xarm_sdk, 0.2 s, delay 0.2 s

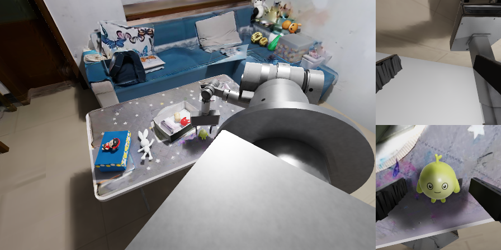R 401 -675 45, 0 0 -100, -75 -66 0, 82. L 542 450 161, -73 0 -68, 0 -100 0, 96. Base. Head -52 48. Camera 40 -49 918, 41 -53 -75, -80 -60 -1
right.set_servo_cartesian([401.3, -674.9, 44.6, -180.0, 0.3, -49.0])
right.set_gripper_position(723)
left.set_servo_cartesian([542.0, 449.6, 160.9, 179.7, 46.8, -0.4])
left.set_gripper_position(850)
base.move(0.0, 0.0, 0.0)
head.move(-52.5, 48.1)

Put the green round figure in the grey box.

right.set_servo_cartesian([401.5, -675.6, 38.0, -180.0, 0.3, -49.0])
right.set_gripper_position(722)
left.set_servo_cartesian([542.1, 449.6, 161.0, 179.7, 46.8, -0.4])
head.move(-52.4, 48.1)
